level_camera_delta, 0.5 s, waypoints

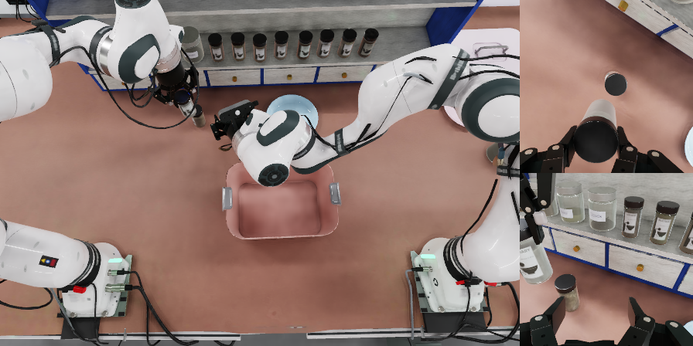R -103 865 515, -38 52 76, 90 0 45, 72. L -230 821 536, 5 100 0, 84 -4 54, 46. Camera 1045, -1 94 35, 100 1 0

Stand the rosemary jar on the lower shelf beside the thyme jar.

R464491489502499501501 L531497516500500505460
